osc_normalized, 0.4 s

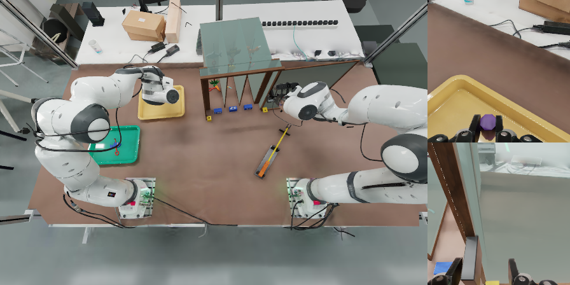R 535 -323 212, 71 8 -70, 12 -99 0, 51. L 653 407 134, 60 49 -63, 64 -77 1, 17. Camera -33 28 1051, 32 1 -95, -1 -100 -2

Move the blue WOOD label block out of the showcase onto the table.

[-0.192, 0.063, 0.077, -0.003, 0.010, -0.008, -0.87, 0.000, 0.000, 0.000, 0.000, 0.000, 0.000, 1.00]
